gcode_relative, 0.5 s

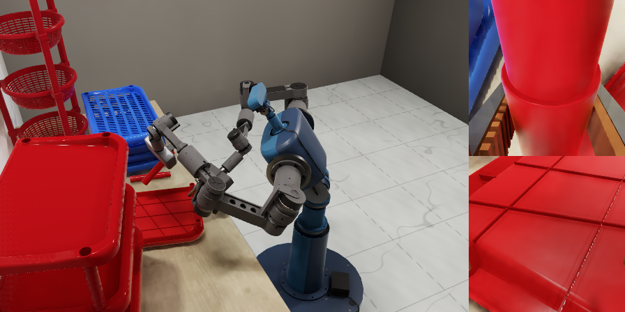R 480 201 91, 57 69 -44, 77 -64 0, 68. L 638 90 183, 11 -57 -81, -78 45 -43, 28. Base. Camera 84 1515 1232, 15 -81 -56, -98 -18 0

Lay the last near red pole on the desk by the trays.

T1 G91 G1 X0.0 Y0.0 Z0.0 A0.0 B0.0 C0.0 S68.0
T2 G91 G1 X25.2 Y-7.5 Z-55.6 A20.2 B-14.1 C-14.3 S0.0
